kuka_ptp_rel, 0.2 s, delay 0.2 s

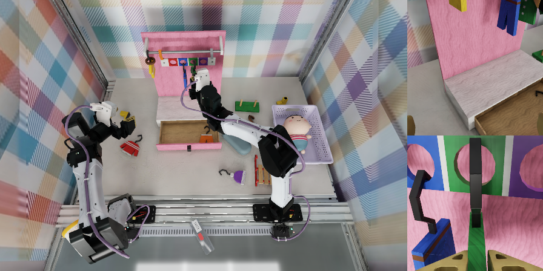R joints 42 111 83 29 25 0, 487 28 304, 96 28 0, 28 -96 0, 10. L joints 23 53 49 -19 50 19, 306 294 303, 84 -48 -26, -50 -87 0, 79. Camera -161 1 954, 50 0 -87, -1 -100 -1

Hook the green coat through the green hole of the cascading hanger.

R: PTP_REL {A1 -0.35, A2 1.16, A3 1.42, A4 -0.25, A5 -0.32, A6 0.00}
R: GRIP(0.0)
L: PTP_REL {A1 -0.06, A2 -0.09, A3 0.24, A4 0.05, A5 -0.15, A6 0.00}
L: GRIP(79.5)
